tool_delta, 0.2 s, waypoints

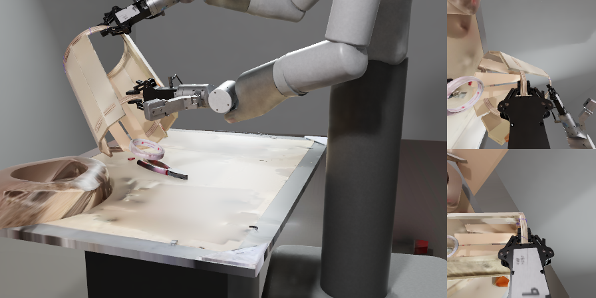R -330 27 1468, -87 44 -20, -47 -65 59, 16. L -230 193 1307, -93 6 36, -11 -99 -12, 15. Camera 379, 0 24 97, 100 0 0

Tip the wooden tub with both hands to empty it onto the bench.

R494505502500499499484 L498502507499500501485
